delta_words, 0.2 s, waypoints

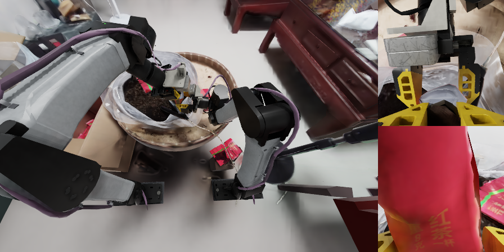R -35 426 334, -99 -2 13, 14 -22 97, 56. L -36 338 298, 59 79 17, -15 31 -94, 20. Camera 981, 2 91 42, 100 -2 0

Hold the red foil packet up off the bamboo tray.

R right 1 tipaway 0 close 5 L left 1 down 2 tipaway 1 ccw 1 close 6
